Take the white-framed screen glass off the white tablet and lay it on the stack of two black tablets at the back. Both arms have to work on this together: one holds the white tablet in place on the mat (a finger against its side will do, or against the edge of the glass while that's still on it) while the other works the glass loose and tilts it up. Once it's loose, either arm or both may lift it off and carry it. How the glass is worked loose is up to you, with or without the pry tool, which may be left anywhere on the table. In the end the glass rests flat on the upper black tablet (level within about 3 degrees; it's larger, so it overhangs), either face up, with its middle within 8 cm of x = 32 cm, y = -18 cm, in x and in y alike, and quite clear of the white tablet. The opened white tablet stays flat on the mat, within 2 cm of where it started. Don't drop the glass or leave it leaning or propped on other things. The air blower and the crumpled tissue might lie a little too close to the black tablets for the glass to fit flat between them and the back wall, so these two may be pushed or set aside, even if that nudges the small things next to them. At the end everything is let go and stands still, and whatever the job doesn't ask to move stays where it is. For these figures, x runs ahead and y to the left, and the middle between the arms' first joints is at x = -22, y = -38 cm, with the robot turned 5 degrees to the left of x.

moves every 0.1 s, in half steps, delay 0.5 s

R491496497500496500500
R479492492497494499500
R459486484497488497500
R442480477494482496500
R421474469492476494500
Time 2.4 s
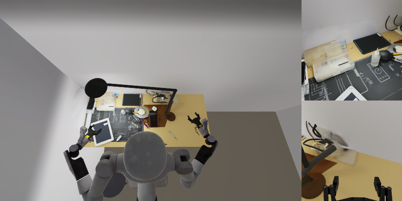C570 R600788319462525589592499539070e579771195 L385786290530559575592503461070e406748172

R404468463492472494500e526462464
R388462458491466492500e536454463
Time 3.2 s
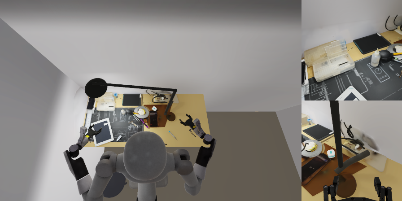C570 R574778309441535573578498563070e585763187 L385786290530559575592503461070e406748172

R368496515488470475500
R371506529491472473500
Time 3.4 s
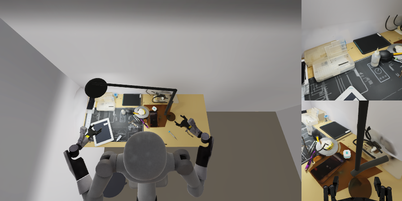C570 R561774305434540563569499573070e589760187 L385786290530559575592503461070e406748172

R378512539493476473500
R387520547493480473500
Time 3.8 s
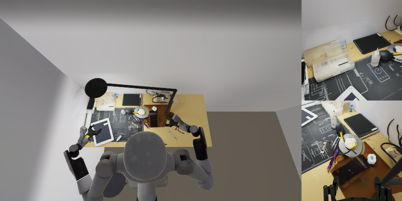C570 R534773303429556542552501586070e604756203 L385786290530559575592503461070e406748172

R398538554498488480500
R420544551497494478500
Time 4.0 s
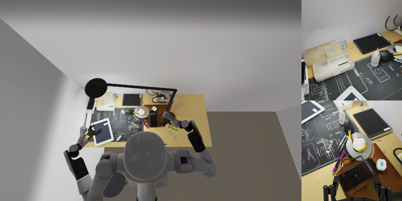C570 R521775306431564533544501590070e608756222 L385786290530559575592503461070e406748172

R431542547498496480500e442448607
R446534540499496484500
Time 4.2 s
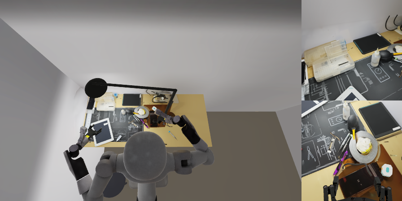C570 R511779310436572526539501592070e605757240 L385786290530559575592503461070e406748172

R451528530498496488500
R464520520499498492500
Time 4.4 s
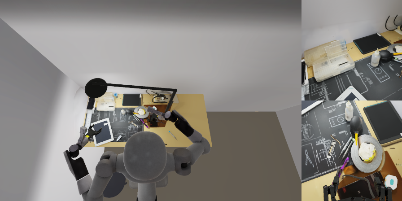C570 R499784314440577521535502594070e600755257 L385786290530559575592503461070e406748172

R477512514
R490506507
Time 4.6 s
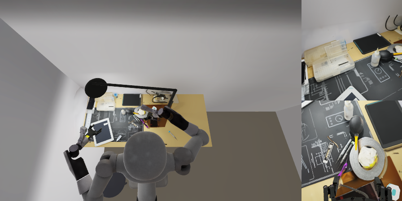C570 R491789319446582518533501594070e595750270 L385786290530559575592503461070e406748172

R497502503e499488509
Re500488506
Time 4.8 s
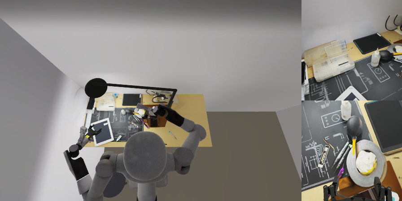C570 R486793322450585517532500595070e589747277 L385786290530559575592503461070e406748172

R504500505
R503500503
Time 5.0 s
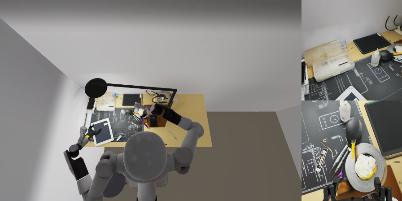C570 R483795324452586516532500595070e585746280 L385786290530559575592503461070e406748172

R503502503
hold
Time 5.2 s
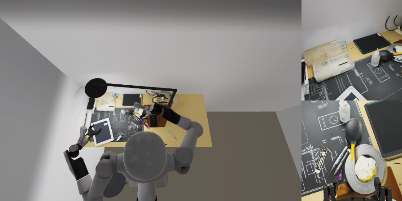C570 R482795324452586516531500595070e584746281 L385786290530559575592503461070e406748172

hold
hold
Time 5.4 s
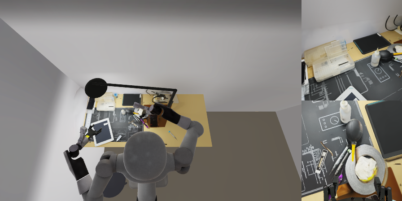C570 R481795324452586516531500595070e584745281 L385786290530559575592503461070e406748172

hold
R487506504499500498500
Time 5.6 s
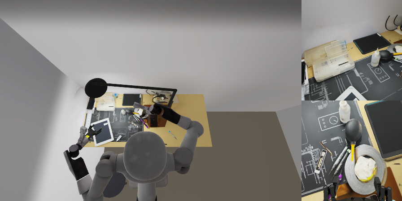C570 R482795324452586517531499595070e584745281 L385786290530559575592503461070e406748172

R475512508
R445524513499500496500
R426536519498502494500e421494536
R403546518496500493500e397490539
R396550529499500490500
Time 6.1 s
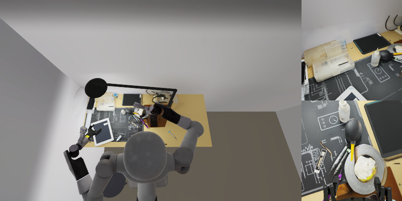C570 R482796325452586516532499595070e584745281 L385786290530559575592503461070e406748172

R402550521498500494500
R418548514499500496500
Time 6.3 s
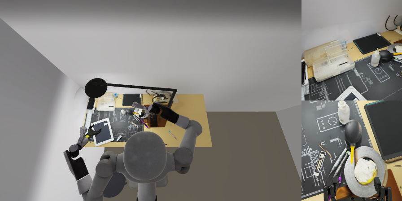C570 R478797326453587516532500595070e580745283 L385786290530559575592503461070e406748172

R445548513
R460544506e447486504
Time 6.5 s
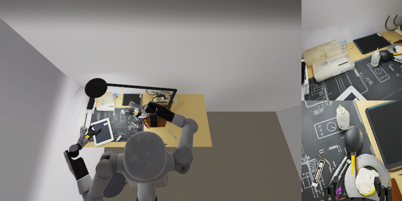C570 R470802328455588515533500594070e571745286 L385786290530559575592503461070e406748172

R477540505e463486503
R484532509
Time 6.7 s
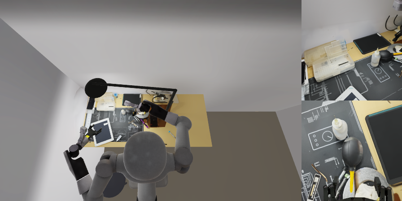C570 R460807331458589515534500594070e560745289 L385786290530559575592503461070e406748172

R488522502
R491516499
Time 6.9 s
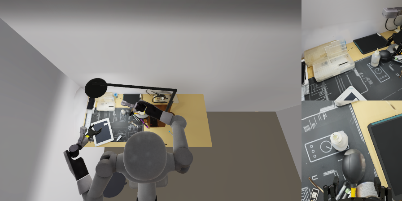C570 R453813333459590515534500594070e551744290 L385786290530559575592503461070e406748172

R495510497497500499477
R496504495497500499477
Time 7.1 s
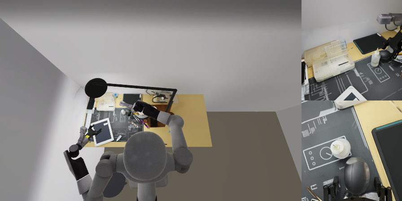C570 R450817334459590515534500594070e546744290 L385786290530559575592503461070e406748172

R497502497500500500485
hold
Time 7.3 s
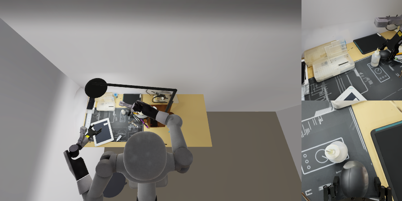C570 R448820335459590515534499594070e544743290 L385786290530559575592503461070e406748172

hold
R497500497
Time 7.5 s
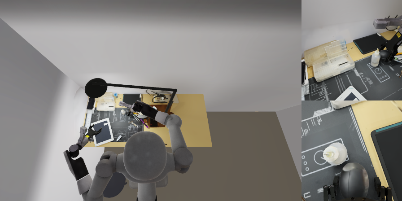C570 R448821335460590515534500594066e543743290 L385786290530559575592503461070e406748172

hold
hold
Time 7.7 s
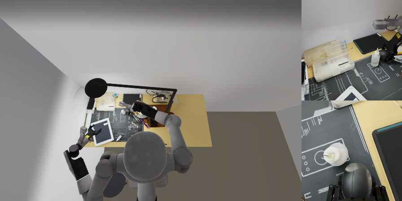C570 R448822335460590515534500594051e542743290 L385786290530559575592503461070e406748172

hold
hold
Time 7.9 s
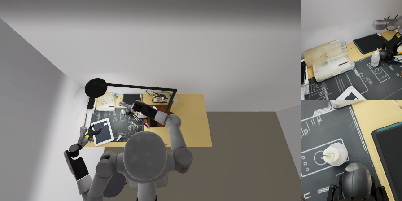C570 R448822335460590515534500594049e542743290 L385786290530559575592503461070e406748172

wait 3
R504492499
R508484498
R517470493
R522458489
R523456461
R524460438e553510496
R519476402e551534482
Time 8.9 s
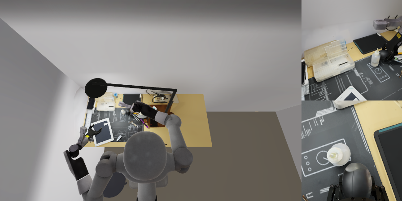C570 R448821334460590514534500594049e543743290 L385786290530559575592503461070e406748172

R523488388
R522502367
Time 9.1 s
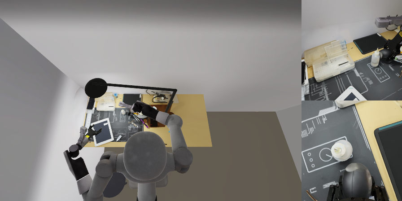C570 R449818332460591514534500594049e546744290 L385786290530559575592503461070e406748172

R528508365e544548461
R534518384e543536465
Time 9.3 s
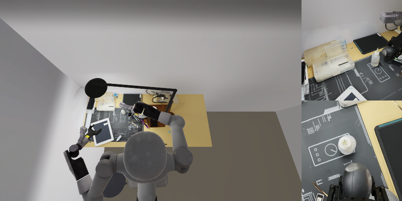C570 R451813328460590515534500594049e550745290 L385786290530559575592503461070e406748172

R537528398
R530538423
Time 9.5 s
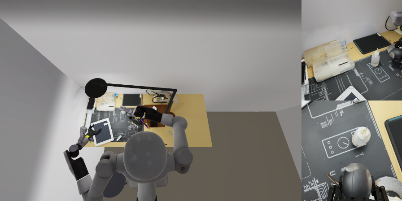C570 R454810318461590516534498594049e555748288 L385786290530559575592503461070e406748172

R521544441e523500495
R516540470e514482512
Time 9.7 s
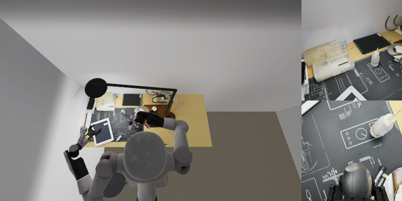C570 R456810304460590516535499594049e559755283 L385786290530559575592503461070e406748172

R512532492
R507520502
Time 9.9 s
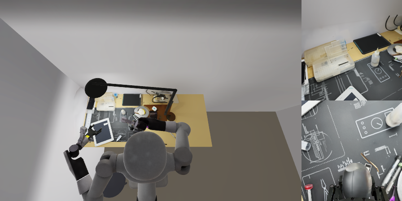C570 R459812293460590516534499594049e564758280 L385786290530559575592503461070e406748172

R505512503e498474521
R503506503e498474521
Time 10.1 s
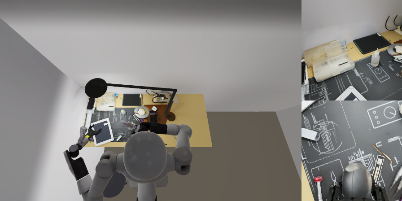C570 R461816286459590515534500594049e566761277 L385786290530559575592503461070e406748172

R504502511
R501502504
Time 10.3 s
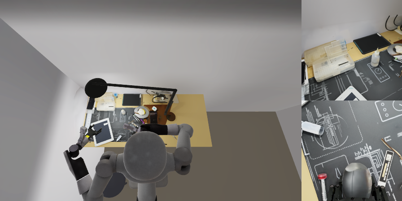C570 R463819283459590514534500594049e568759278 L385786290530559575592503461070e406748172

hold
hold
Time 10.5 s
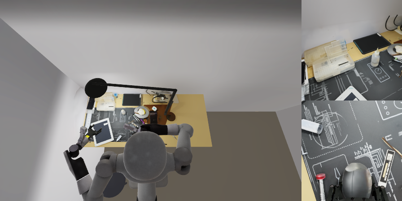C570 R463821282459590514534501594049e568758278 L385786290530559575592503461070e406748172

hold
R500500500500500500521
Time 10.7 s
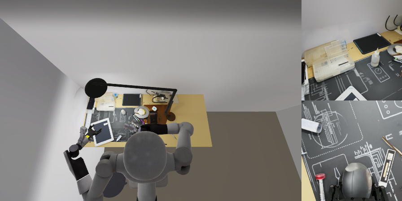C570 R463821283460590514534500594049e568756280 L385786290530559575592503461070e406748172

R500500500500500500521
R500500500500500500514
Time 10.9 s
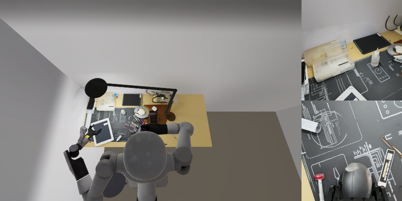C570 R463821283460590515534500594049e568756280 L385786290530559575592503461070e406748172

hold
hold
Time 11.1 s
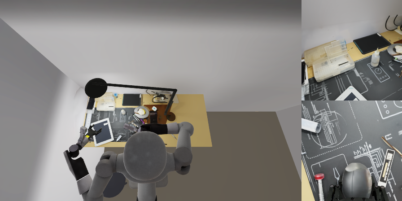C570 R463821283460590515534500594049e568756280 L385786290530559575592503461070e406748172

hold
hold
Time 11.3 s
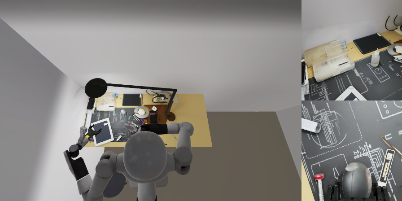C570 R463821283460590515534500594061e568756280 L385786290530559575592503461070e406748172

R500490500
R500480500
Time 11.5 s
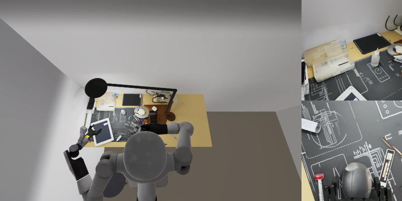C570 R463821283460590515534500594069e568756280 L385786290530559575592503461070e406748172

R500458506
R500444513499502498500e494456533
R500436540498508494500e483438545
R500432567501510489500
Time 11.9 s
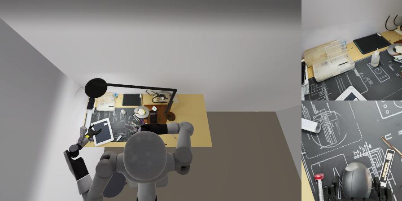C570 R463821283460590515534500594069e568756281 L385786290530559575592503461070e406748172

R501448596498516486500
R505462614495522483500e462420544
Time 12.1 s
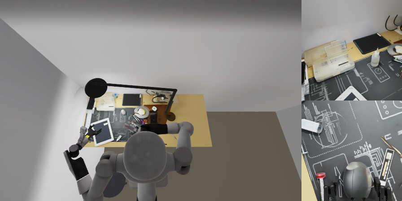C570 R463819283460591514534500594069e568755281 L385786290530559575592503461070e406748172

R519484626494526481500e466418538
R529498631496524480500
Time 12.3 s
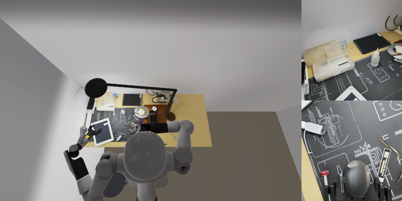C570 R464813284462592512536502593069e567751284 L385786290530559575592503461070e406748172

R545520616492522482500
R552530603491520484500e480470511
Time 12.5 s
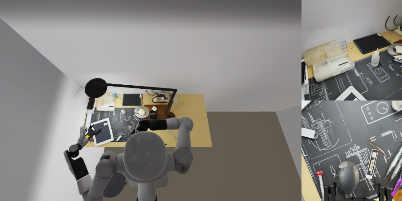C570 R464807290467594512540502592069e564745289 L385786290530559575592503461070e406748172

R550532585494518487500e482470508
R548526577496514489500
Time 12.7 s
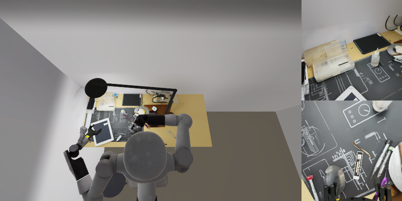C570 R465805302474596511548503588069e561738292 L385786290530559575592503461070e406748172

R532522548495510491500
R520516531496508495500
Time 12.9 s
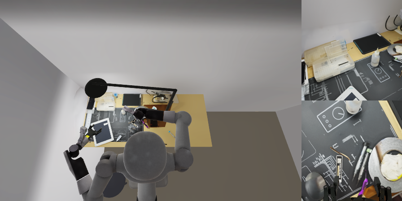C570 R469806314482598511555501584069e558732295 L385786290530559575592503461070e406748172

R507508510e491480505
R503504503e497478505
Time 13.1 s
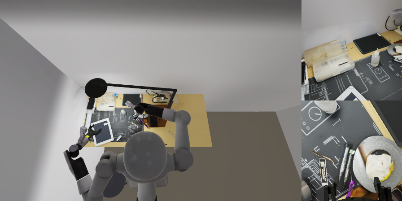C570 R474809324487599508561502580069e556730295 L385786290530559575592503461070e406748172

R504498505
hold
